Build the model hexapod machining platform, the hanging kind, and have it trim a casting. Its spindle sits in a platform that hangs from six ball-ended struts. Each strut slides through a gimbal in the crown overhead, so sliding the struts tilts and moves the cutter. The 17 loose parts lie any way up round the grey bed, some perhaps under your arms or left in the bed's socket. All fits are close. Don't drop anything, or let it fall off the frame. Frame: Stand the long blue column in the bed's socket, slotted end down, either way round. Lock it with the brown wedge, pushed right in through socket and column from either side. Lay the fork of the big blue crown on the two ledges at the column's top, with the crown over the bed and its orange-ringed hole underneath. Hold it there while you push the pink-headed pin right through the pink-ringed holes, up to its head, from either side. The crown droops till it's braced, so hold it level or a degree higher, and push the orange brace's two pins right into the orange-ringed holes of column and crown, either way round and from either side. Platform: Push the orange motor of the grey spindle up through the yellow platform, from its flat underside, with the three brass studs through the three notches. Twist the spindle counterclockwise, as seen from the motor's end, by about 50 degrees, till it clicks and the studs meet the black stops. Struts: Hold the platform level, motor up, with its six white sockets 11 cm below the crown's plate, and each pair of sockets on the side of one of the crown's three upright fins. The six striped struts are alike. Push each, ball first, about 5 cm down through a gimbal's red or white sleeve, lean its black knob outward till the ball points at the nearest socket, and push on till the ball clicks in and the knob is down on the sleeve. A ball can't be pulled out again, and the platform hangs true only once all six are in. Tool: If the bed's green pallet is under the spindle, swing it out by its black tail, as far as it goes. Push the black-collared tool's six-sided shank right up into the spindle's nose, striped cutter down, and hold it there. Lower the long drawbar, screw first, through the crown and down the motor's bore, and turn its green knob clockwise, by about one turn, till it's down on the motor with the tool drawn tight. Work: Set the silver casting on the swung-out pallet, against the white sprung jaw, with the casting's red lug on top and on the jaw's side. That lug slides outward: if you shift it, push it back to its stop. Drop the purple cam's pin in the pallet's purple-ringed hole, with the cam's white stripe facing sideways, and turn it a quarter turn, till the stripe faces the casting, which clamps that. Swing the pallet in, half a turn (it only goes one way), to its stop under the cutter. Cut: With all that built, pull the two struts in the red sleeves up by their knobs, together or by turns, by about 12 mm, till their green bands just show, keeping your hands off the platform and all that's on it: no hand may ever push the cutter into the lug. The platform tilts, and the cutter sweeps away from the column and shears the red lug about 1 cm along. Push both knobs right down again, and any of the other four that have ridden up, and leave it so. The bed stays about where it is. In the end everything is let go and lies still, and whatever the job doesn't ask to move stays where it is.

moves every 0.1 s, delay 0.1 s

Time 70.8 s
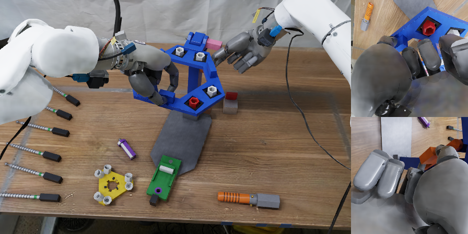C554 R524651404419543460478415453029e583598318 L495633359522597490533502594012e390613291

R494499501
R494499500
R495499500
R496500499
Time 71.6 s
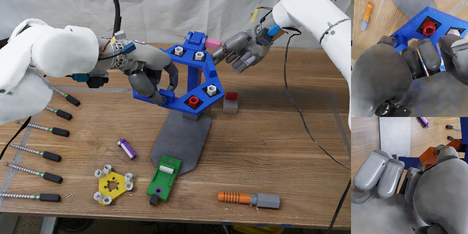C554 R523651404419543460477414454029e583597318 L495633360522597490532502595012e390613291

hold
hold
hold
R499500500500500500520 L500500500500500500520
R499500500500500500520 L500500500500500500520
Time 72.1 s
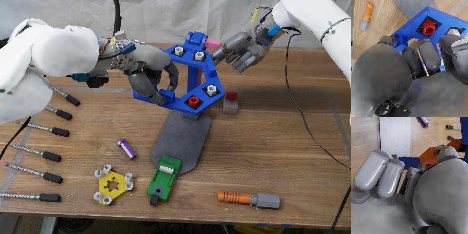C554 R523651404419543460477414454029e583596318 L495633360522597490533502595012e390613291

R500500500500500500517 L500500500500500500514
hold
hold
hold
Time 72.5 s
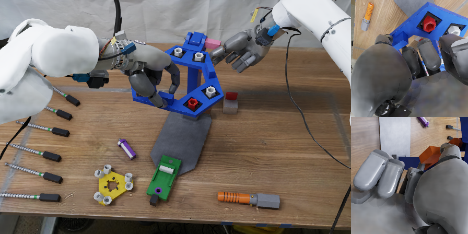C554 R523651404419543460477414454043e583596318 L495633359522597490533502594027e390613291

hold
R511497500 L497489502
R522495500 L495479503
R536502490503496497500 L483468503501496498500
R542510478505493494500 L472463501501492497500
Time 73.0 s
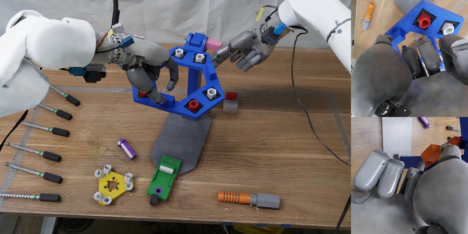C554 R530649403420545459478416451043e589597315 L493627359524597489532503595027e388610289

R538524461507488490514 L459474499502487495514
R532534451508485488514 L455488495502485494514
R526538446510485487508 L459505493501487496507
R527538446513487486500 L468512494500490497500
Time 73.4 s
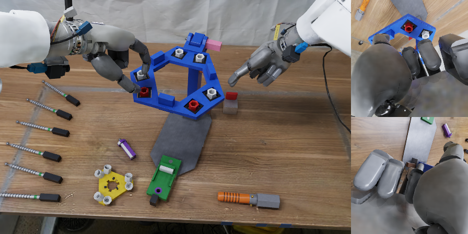C554 R540657389434559453476425439056e604600306 L479620359531595495517500599039e381607277

R526536445515488485500 L472520493499491496500e499531464
R526535444516488484500 L471525492500490496500e504545464
R524535445516488483500 L471538489498490494500
R523534446516488483500 L468547489498490495500
